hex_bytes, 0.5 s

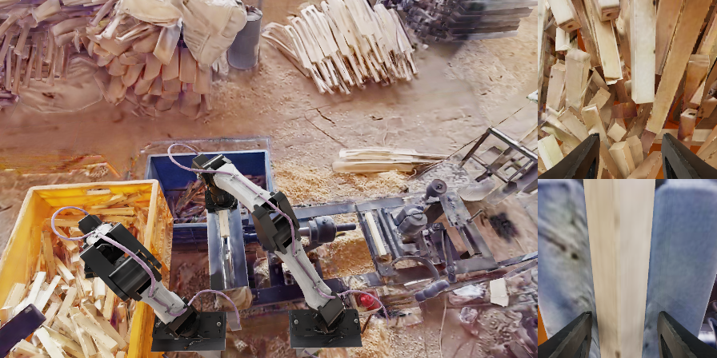R -132 938 514, 0 100 0, 98 0 17, 42. L -496 971 290, -44 85 -28, 84 50 21, 39. Camera 1616, 2 82 57, 100 -3 0

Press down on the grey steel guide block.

8008008008008008008948208688BF8707948148CE
